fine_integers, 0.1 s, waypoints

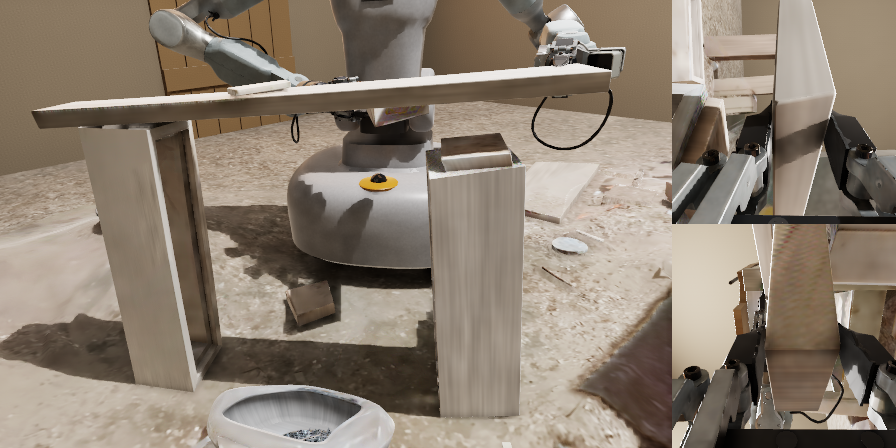R 242 12 487, 64 77 6, 2 6 -100, 42. L 432 317 549, 97 -25 0, -2 -5 100, 28. Camera 1198 171 643, -89 -23 -40, -23 97 -5
24168,1213,48650,-14371,5430,-5359,4211,43168,31743,54925,13467,9884,10580,2825

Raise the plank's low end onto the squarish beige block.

24235,1207,48660,-14365,5437,-5367,930,43183,31653,55770,13413,9777,10657,1256
